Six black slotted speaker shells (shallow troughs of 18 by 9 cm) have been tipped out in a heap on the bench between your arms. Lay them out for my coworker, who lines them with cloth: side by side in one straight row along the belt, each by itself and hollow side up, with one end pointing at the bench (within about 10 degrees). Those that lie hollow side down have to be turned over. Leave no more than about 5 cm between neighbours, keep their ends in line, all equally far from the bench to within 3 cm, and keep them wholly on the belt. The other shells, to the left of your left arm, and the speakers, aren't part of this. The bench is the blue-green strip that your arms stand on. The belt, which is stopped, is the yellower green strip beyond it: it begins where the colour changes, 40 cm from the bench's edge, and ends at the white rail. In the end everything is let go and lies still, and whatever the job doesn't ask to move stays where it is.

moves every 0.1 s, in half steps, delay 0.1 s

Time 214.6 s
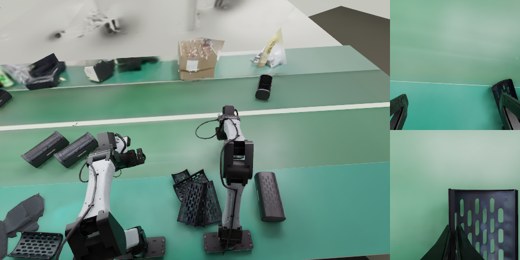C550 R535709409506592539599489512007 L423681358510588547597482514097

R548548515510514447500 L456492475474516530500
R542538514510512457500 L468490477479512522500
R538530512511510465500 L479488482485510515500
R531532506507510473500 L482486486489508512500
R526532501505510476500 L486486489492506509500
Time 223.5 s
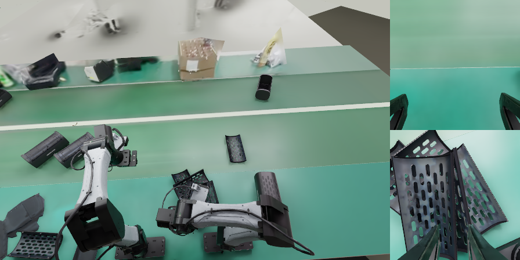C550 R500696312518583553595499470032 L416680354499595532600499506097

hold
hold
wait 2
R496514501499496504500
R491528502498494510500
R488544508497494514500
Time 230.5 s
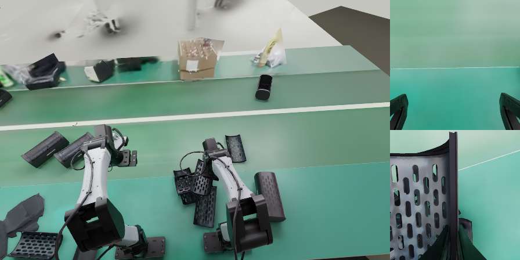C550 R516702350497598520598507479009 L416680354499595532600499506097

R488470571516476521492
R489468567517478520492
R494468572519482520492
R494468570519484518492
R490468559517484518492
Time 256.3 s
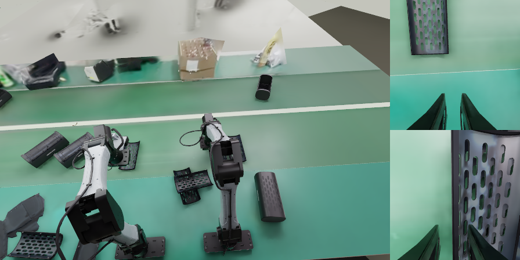C550 R512716395497598521600501507031 L415683357503595531600496503017

L500472482504492509500
L498476481502492509500
L497476483503494507500
L497474485505494507500
L497474485505494507500
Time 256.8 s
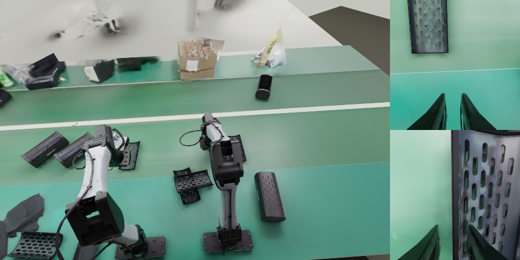C550 R512716395497598521600501507031 L415683356501595531600497504017

L498478487503496507500
L500488492
L499498496
hold
hold
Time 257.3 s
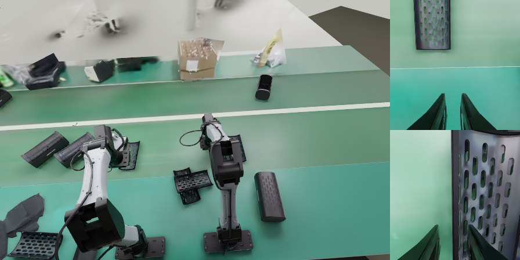C550 R512716395497598521600501507031 L415680354498595532600500506017

hold
L499498504
L499498504
hold
L499498504
L499498504
hold
R500498500500500500469
R500498500502500500469
R500498500502500500487
R500498500500500500495
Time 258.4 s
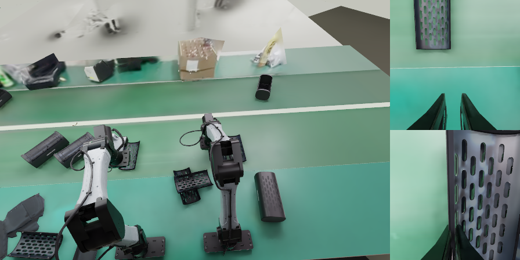C550 R512716395497598521600501507007 L415680354498595532600500506017

R500500498500500500494
R500498498500500500494
R500488500
R498478498
R482448499502500490494
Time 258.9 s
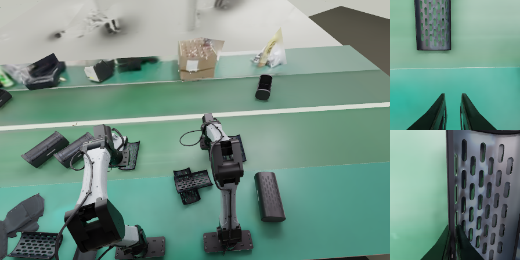C550 R512716395497598521600501507007 L415680354498595532600500506017

R464420497501500482494
R449414498502502478494
R440428492503502476495
R452454483498506477495
R473474481496510477494
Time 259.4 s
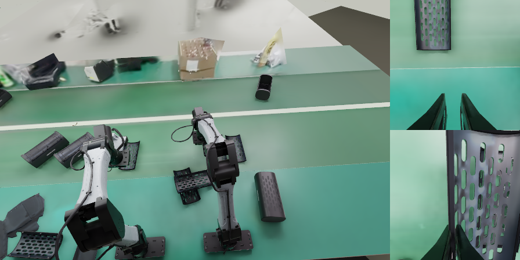C550 R502704396504597523599494511007 L415680354498595532600500506017

R484484487496510479495
R494490491498510481494
R495490493499508484494
R493490495501508486494
R486488497501506486494
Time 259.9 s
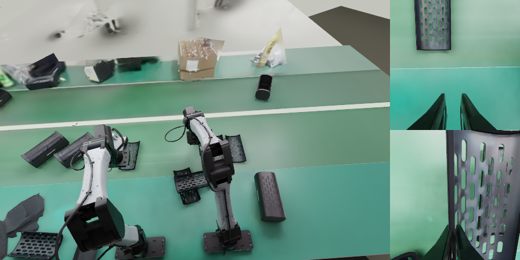C550 R499702394511597521599487509007 L415680354498595532600500506017

R484488497500506488494
R486490497500506488494
R491490494500506488494
R494492497502506488494
R498494498502506490494
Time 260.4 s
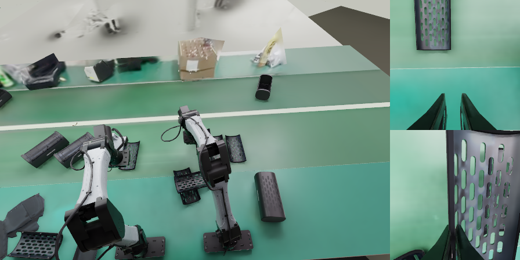C550 R496700394514597521598484509007 L415680354498595532600500506017

R502496498502504492494
R502496500502504492494
R502496500502504492494
R502496500502504492494
R502496500503504494494
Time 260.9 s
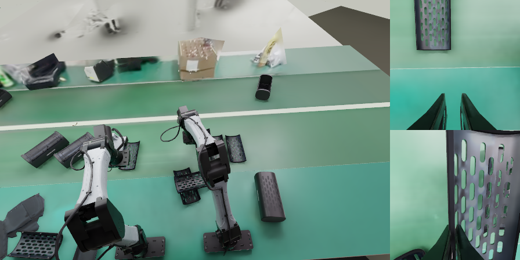C550 R496700394516596521598482508007 L415680354498595532600500506017

hold
hold
hold
hold
hold
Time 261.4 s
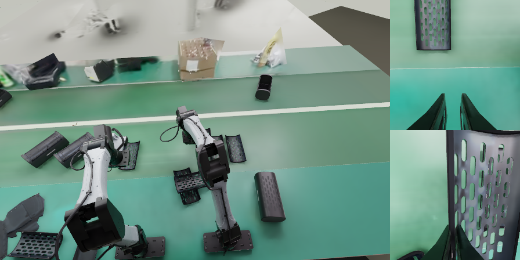C550 R496700394518596522598480506007 L415680354498595532600500506017

hold
R511508498498500498494
R522516500499500496494
R545534501498500489494
R565550502499498485494
R563544510502498488494
R565544521507498487494
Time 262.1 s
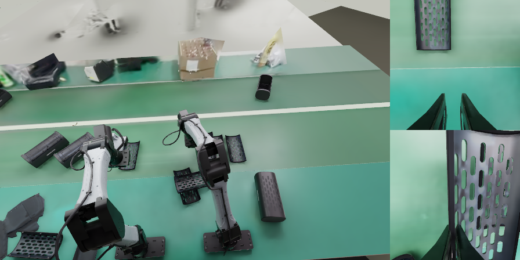C550 R502708391525596515596474506007 L415680354498595532600500506017

R560544526511496486494
R546538523511494488494
R535540521508494491494
R524540523509496494494
R517538520509496496494
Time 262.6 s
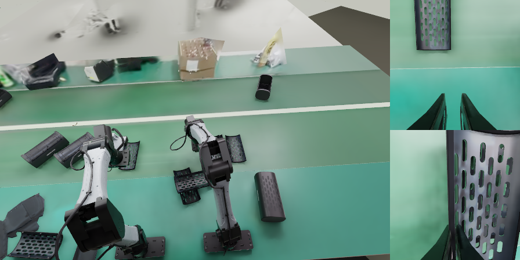C550 R510715393531593518594468506007 L415680354498595532600500506017

R514536513505496497495
R512526512 L510504502500504498514
R512520511 L522506502498510498514
R513518507 L548514505495524495508
R513518507 L570520508491536492500
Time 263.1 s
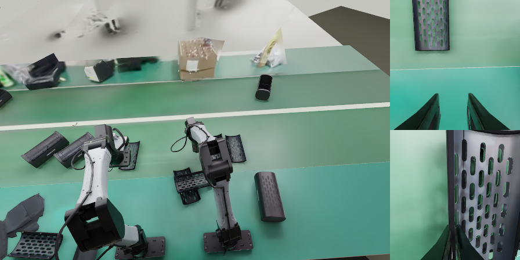C550 R510717394531593521594467506007 L418680355499595532600500503031

R513518505 L586524509488544489500
R511516504 L597522507487546485500
R508512502 L577514501491536486500
R504506499498500500514 L578512499491536486500
R501504496498500500512 L582512498489538486500
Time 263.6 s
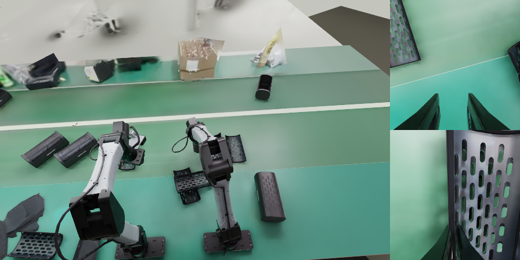C550 R511719395532592521594466507008 L432684358509596525598496478031

R501504496498500500510 L578512499489536486500
R495492495 L584514498487538485500
R491480494 L584514496485540485500
R489478496 L576510495487534485500
R488450488503500507500 L577514491487536485500
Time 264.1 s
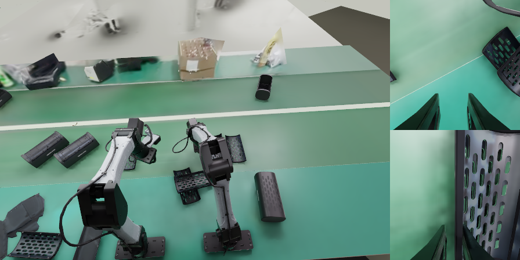C550 R512720394532592521594466507018 L448686362519597517589490456031

R488422477504500511500 L578516489485538485500
R487410475506500511500 L571514489485534485500
R499392463509500518500 L569516489485534485500
R512390451510498524500 L564516484485534485500
R524394439507498526500 L565516482485536485500
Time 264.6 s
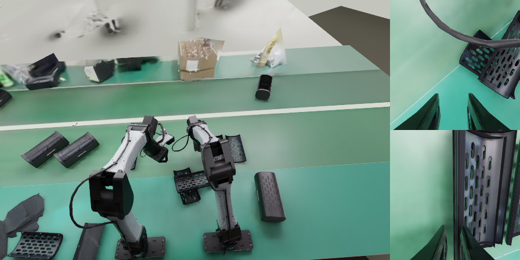C550 R513710391529593523595469506018 L460689363525596507578484440031

R517418454504498521500 L551512481486528487500
R517428456504496521500 L547514479484528487500
R520438449504494523500 L545514478484528487500
R533434435504494523500 L551520479482534486500
R526432452508496522500 L543518476484528489500
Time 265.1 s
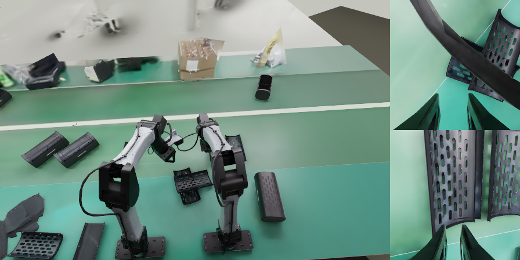C550 R522701382520595524597478504018 L468692364529596499566479428031

R523428454510494520500 L540520473482528488500
R522436449508492522500 L536520470482530486500
R533438437506492524500 L540524471482534486500
R522442449506492520500 L534522470482528488500
R515442452508492520500 L531522467484524489500
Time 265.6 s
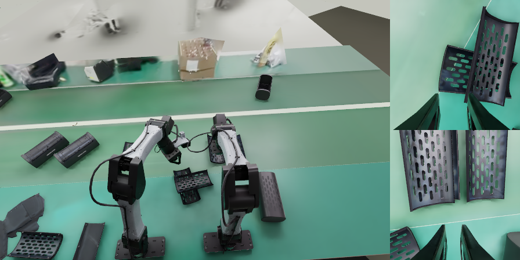C550 R532692374513595527599486502018 L475697364531595489552474419031

R509448453506490520500 L525520468484520489500
R512450451506490522500 L521520467484518489500
R511448455506492520500 L520522469484516489500
R502454460507490518500 L518520469483514491500
R490462469505490515500 L516514471485512491500
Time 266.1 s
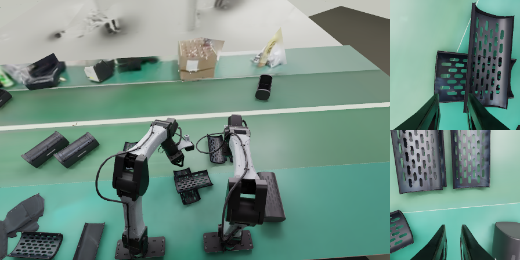C550 R539686368507595529600492503018 L477701363531594484544471415031

R487464473506490513500 L516512472487508491500
R487466475506492513500 L514512472487506491500
R489462475508494514500 L514512472487506491500
R489460475509494514500 L512516472487504491500
R488460477510494512500 L512518472487504491500
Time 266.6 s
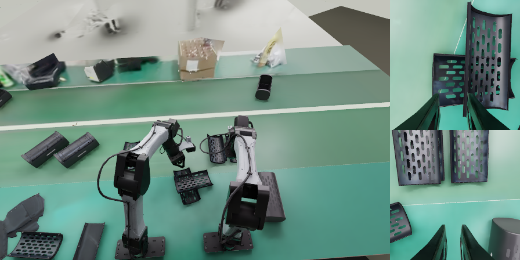C550 R541685365504596529600495504018 L478702362531593483541471414031

R488460477510494512500 L512520472485504493500
R483464480508494512500 L511520474487504493500
R481468484508494512500 L511518474487504493500
R478470488508494510500 L511516476487504491500
R480470490508496510500 L509516475487502491500
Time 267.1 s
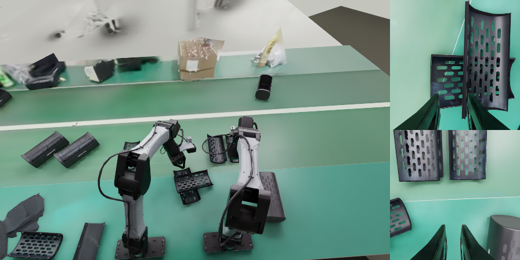C550 R542684363502596529600497505018 L479702362531593482540470413031

R480470490508496510500 L509516475487502491500
R480470490508496510500 L506514479489502494500
R483472493507498507500 L505508487493502497500
R488482498505498505500 L503502493
R494490501 L501500496
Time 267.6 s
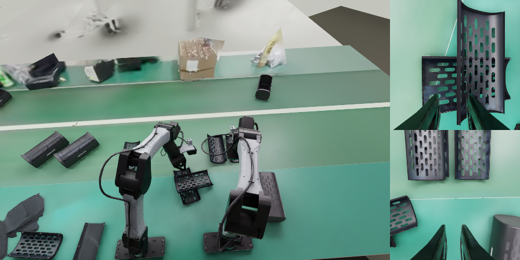C550 R540681361498595531600500506018 L480704359534591477538465414031

R497494506 L499500496
R501494506 L497500495
R501494506 L497500495
R501494506 L497500495
R501496504 L497500495
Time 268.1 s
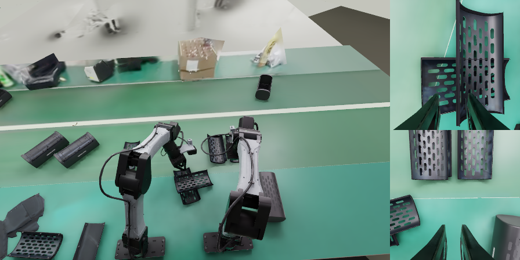C550 R540680362497595532600501507018 L480704359535591477538464414031

L497500495
L497500495
L499500496
hold
L503510494
L507520493500500500500
L512532490
L517536495
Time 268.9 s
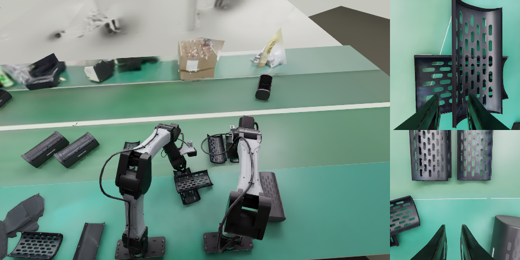C550 R540680362497595532600501507018 L480707355533590473537461416031

L521534506509498498500
L519524516513498496500
L520518522513496494500
L518516524513494494500
L516514521511494496500
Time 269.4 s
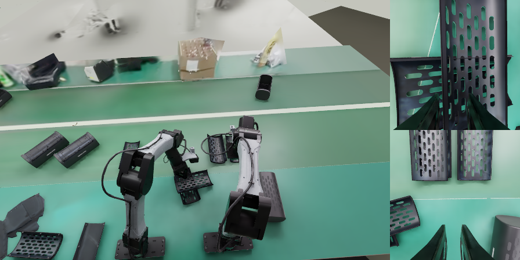C550 R540680362497595532600501507018 L482713352532590471536461415031

L518514522511494496500
L516510521511496496500
L515510517509496496500
L511510514507494497500
L511508516507494497500
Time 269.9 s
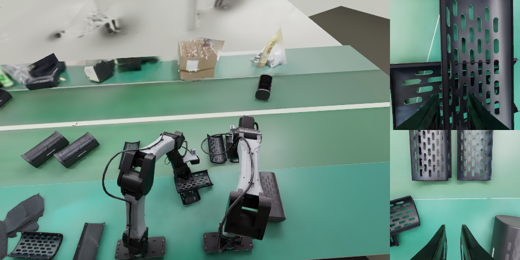C550 R540680362497595532600501507018 L483715352532590472535461415031

L511504518507494497500
L510502520507496497500
L510502520507496497500
L510502520507496497500
L510500520507496495500
L511498518507496497500
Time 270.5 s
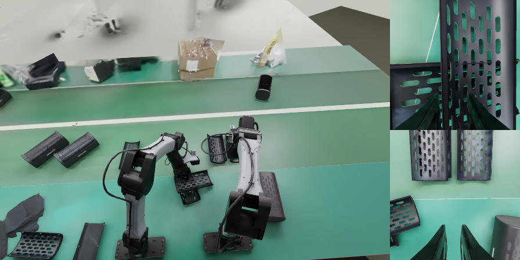C550 R540680362497595532600501507018 L483716352532591472536461415031

L509498516507496497500
L506498511
L504496509
L501496504
L500496502
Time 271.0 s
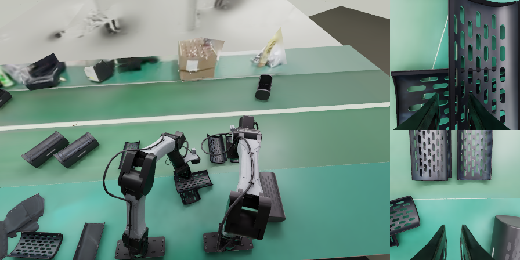C550 R540680362497595532600501507018 L484716354534591475537463415031

L500496502
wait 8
L500496502500500500469
L500496502500500500469
L500498500500500500487
L498500498500500500494
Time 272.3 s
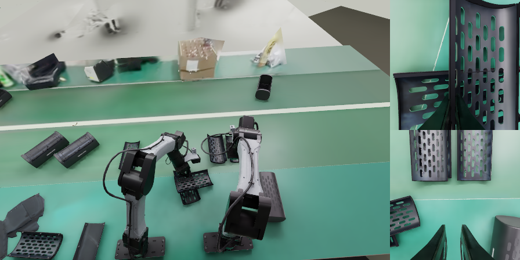C550 R540680362497595532600501507018 L484716354534591476537463415006

L498502498500500500494
L498502498500500500494
L498490498
L498480498
L491458502502490500494
L485438505502480498494
L463426513505464497494
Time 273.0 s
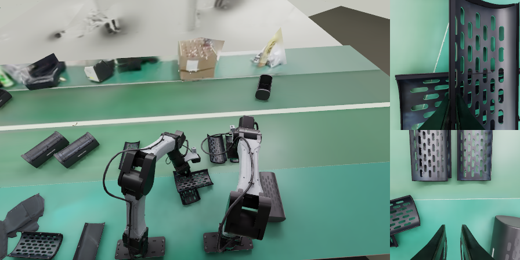C550 R540680362497595532600501507018 L484714355535591477539464415006

L445422522505452495494
L425438528505448495494
L420458525501450496494
L432478513497460495494
L434486516499464496494
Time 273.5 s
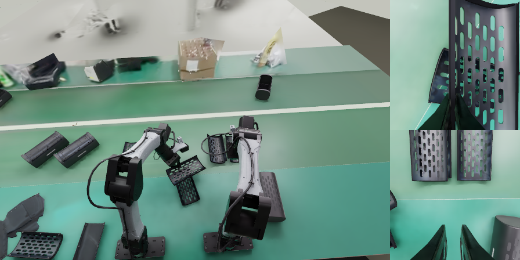C550 R540680362497595532600501507018 L471704363541591493562467429006

L435486520501464494494
L434482526505464495494
L455482520505474495494
L466482518507478495494
L472482517507480495494
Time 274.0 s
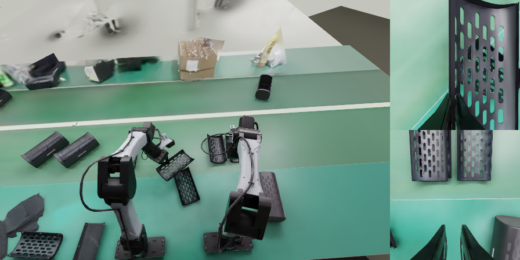C550 R540680362497595532600501507018 L458703367542591500575465443006

L470480519509480494494
L468480520509480496494
L472480519511482496494
L480480517511486496494
L489482512511490496494
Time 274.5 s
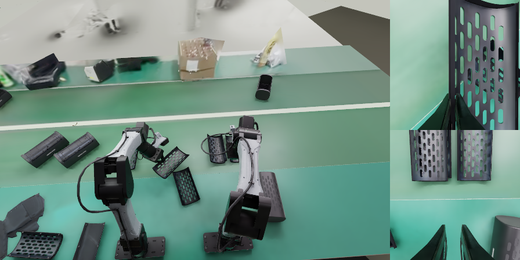C550 R540680362497595532600501507018 L453703369543590505580465451006

L489482512509490498494
L488482510509490498494
L484482511509488498494
L481480513509488498494
L488482512509490498494
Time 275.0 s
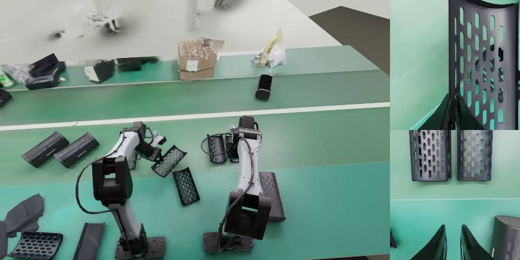C550 R540680362497595532600501507018 L451702370543590508582465455006

L494482509509494498494
L498482510511496498494
L498482508511496498494
L498482508511496498494
L499482506509496498494
